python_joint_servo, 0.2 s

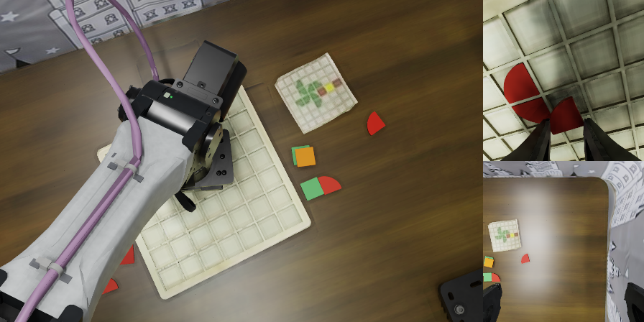R joints -13 76 90 -80 -7 -11, 272 -354 302, 43 2 -90, -1 -100 -3, 90. L joints -46 125 90 -57 0 -31, 277 24 28, -2 2 -100, -26 -97 -2, 23. Camera 151 4 757, 16 -6 -99, -36 -93 0
right.servo_j([-0.232, 1.318, 1.567, -1.397, -0.123, -0.196])
right.gripper.move(0.090)
left.servo_j([-0.803, 2.190, 1.575, -0.992, 0.001, -0.541])
left.gripper.move(0.023)

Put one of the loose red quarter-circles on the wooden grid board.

left.servo_j([-0.803, 2.189, 1.600, -0.999, 0.006, -0.531])
left.gripper.move(0.017)
